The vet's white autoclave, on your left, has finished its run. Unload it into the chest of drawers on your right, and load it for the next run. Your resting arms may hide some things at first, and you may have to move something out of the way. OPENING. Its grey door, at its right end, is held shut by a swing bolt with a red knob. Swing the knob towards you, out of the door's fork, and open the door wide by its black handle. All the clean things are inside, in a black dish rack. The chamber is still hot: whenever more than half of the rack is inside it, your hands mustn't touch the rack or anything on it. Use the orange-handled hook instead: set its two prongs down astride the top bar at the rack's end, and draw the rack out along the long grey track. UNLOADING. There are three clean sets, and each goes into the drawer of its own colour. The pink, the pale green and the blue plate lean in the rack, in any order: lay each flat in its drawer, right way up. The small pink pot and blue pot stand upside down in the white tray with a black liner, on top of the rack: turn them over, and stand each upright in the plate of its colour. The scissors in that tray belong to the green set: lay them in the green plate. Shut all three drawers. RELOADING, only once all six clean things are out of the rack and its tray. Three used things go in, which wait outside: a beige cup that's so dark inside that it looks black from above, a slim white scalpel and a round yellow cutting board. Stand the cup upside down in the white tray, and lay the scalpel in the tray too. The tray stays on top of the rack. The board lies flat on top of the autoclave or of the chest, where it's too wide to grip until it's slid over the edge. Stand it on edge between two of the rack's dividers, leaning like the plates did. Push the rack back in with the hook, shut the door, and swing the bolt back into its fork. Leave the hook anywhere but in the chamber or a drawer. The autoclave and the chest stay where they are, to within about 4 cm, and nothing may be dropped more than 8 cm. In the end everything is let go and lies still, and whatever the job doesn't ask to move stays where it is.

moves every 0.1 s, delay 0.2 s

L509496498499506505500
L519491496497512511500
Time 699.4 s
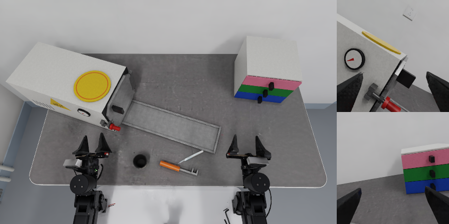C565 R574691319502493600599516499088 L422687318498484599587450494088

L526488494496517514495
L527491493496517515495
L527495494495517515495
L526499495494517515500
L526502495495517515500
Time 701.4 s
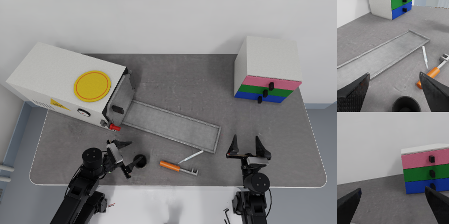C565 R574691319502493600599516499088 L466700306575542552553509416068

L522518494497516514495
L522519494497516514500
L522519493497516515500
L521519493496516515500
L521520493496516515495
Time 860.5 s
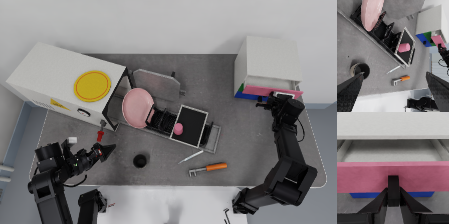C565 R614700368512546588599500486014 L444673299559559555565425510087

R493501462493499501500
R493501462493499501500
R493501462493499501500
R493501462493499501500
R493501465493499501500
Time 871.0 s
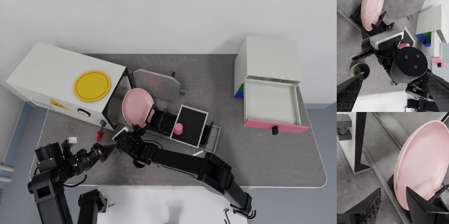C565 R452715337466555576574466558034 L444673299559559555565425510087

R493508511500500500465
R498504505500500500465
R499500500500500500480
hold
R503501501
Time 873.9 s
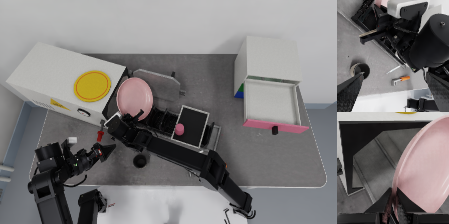C565 R448698343467556576574465558004 L444673299559559555565425510087

R525492496496504495496
R526495495495504494496 L508504504502503503500
R532493494494505494496 L517508509505506506500
R539488493493506493496 L519509514507506508500
R526492496496504495496 L509505513505501505500
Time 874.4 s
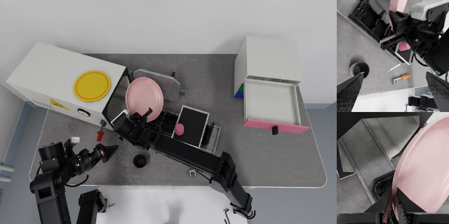C565 R460692340475564573573463557004 L447675299561559553567426505087

R525494495495504494496 L509505513505501505494
R531492494494505493496 L515508512505505507494
R539487493493506493496 L519509514507506508500
R527491495496504495496 L511506512505502506500
R526493494495504495496 L511505512505502505500
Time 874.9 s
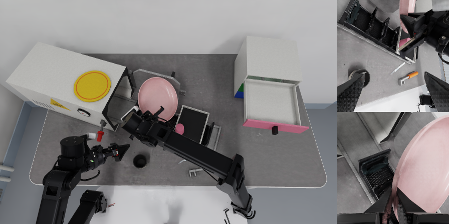C565 R474686338485571569574461556004 L455679303560561551574434492082

R531492493494505493496 L516507513506505506500
R539488493493506492496 L519509515507507508500
R528491495496504495496 L512505511506504506500
R528495495495504494496 L512505511506504506494
R533495495494504494496 L516506512507505507494
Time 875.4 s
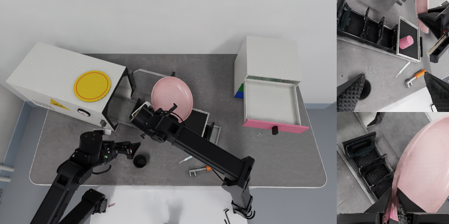C565 R487680336495577564574460554004 L463682308559564550579442480082

R541493495493505492496 L520509515508507508495
R529495496496504495496 L512505511506504505500
R529498498496503494496 L513505511506504505500
R534500499495503494496 L517507512507506507500
R542499499494504493496 L521509514507508508500
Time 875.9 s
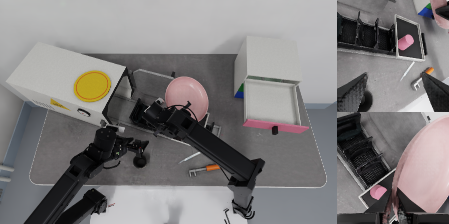C565 R501676334504581558574458553004 L470686312558565549581452468075

R529499499496503495496 L513504511506505505500
R527502499496502495496 L513502511507505505494
R534504501495502494496 L517504512507506506494
R542503503495503494496 L521507514508507507500
R529501501497502495496 L514504510506504505500
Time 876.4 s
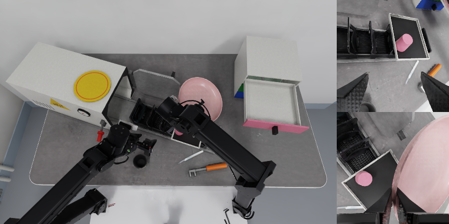C565 R515676335512585552573457553004 L478690316557567547581463455071

R526503500496501495496 L514503511506505505495
R532504501496502495496 L518505513507506506495
R541504503495503494496 L521508514508508507500
R528502501497502496496 L514504510506505505500
R526503500496501496496 L514503510507505505500
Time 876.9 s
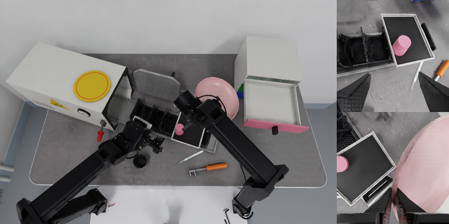C565 R531677337520586547573455551004 L486694320555570546579475444065

R532503502495501496496 L518505512507506506500
R540503503495503495496 L522508514507507508500
R527502501497501496496 L515504510506505505500
R525502501497501496496 L514505510506505505494
R532503502496502496496 L518506512507506506494
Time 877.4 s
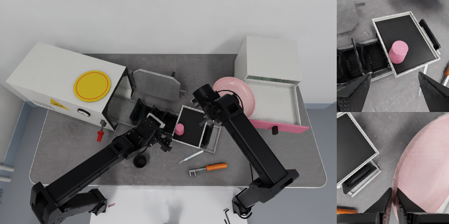C565 R546678339526587541573454551004 L494698325553571546574488434065

R540503503495503495496 L522509513507508508500
R526502501496501496496 L514505510505505505500
R524502501496500496496 L506501506503502502500
R531503501496501496496 L502500503
R540503502495503495496 L501500503
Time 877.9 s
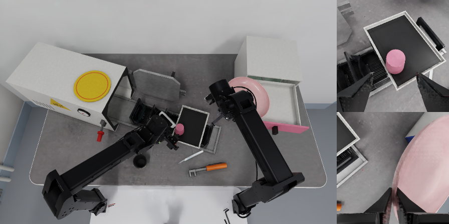C565 R559679341532588536572453551004 L501701328551573546568499426060

R526502501496502496496 L501501502
R525503501496501496496 L501501502
R532504502496502496496 L501500502
R537504503495503495496
R525503502496501496496
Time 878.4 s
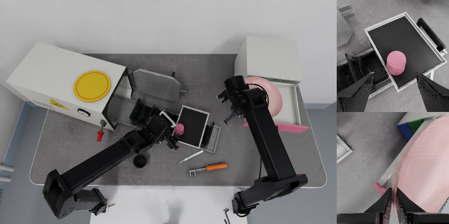C565 R574680342538587531571451551004 L501701329551572547568500426060

R520503501496500497496
R520502501497501497496
R519502501497502497496
R516502501497501498496
R513502500497501498496
